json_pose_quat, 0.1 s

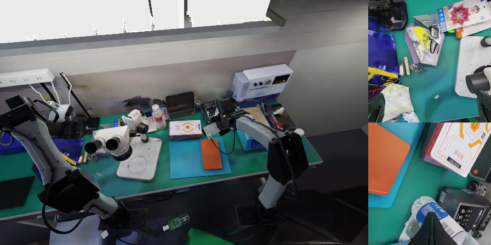R 412 -144 128, 45 24 -86, 72 47 51, 0. L 273 482 315, 49 2 -87, 1 -100 -2, 98. Camera -129 21 862, 62 0 -78, -3 -100 -2
{"right": {"position": [0.412, -0.144, 0.128], "rotation": [0.146, 0.464, 0.845, 0.222], "gripper": 0.000}, "left": {"position": [0.273, 0.482, 0.315], "rotation": [0.011, -0.968, -0.004, -0.252], "gripper": 0.098}}

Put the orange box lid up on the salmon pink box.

{"right": {"position": [0.398, -0.157, 0.106], "rotation": [0.113, 0.515, 0.841, 0.115]}, "left": {"position": [0.273, 0.482, 0.316]}}
